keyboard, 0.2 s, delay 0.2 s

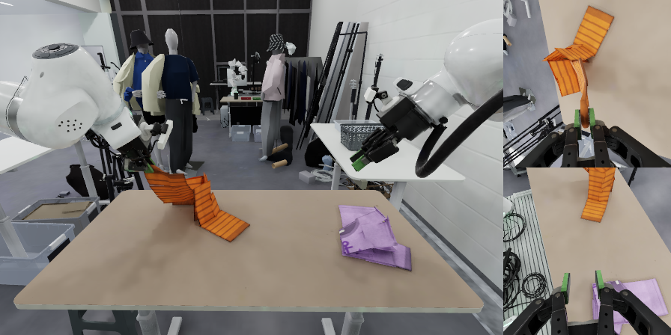R 260 235 566, -63 76 16, 27 2 96, 37. L -291 271 634, 10 85 52, -5 53 -85, 12. Camera 563, 0 40 92, 100 1 0

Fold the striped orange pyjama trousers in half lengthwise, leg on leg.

R> x1 L> d2 f35 s28 k2 l1 x11
